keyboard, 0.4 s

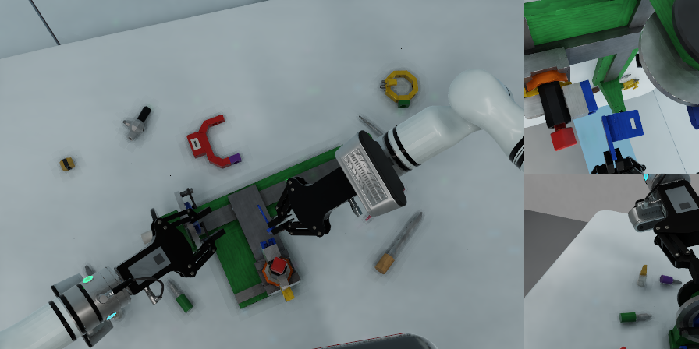R 22 905 181, -73 58 -36, -49 -8 87, 4. L -73 871 174, 77 23 59, -52 -30 80, 28. Camera 1063, 0 96 27, 100 0 0

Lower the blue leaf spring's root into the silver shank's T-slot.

R> a2 r7 s12 k5 e5 j2 x4
